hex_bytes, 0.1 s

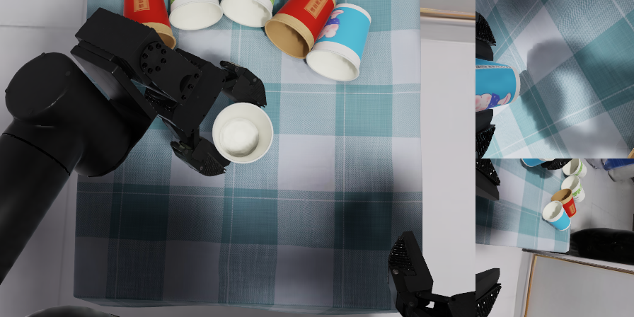R 226 759 97, -8 58 81, 99 -2 12, 82. L 5 879 222, 49 85 -18, 52 -12 85, 61. Camera 932, 0 98 22, 100 0 0

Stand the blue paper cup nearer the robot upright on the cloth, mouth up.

80080080080080080000080E7F981A81C7BE7A8540
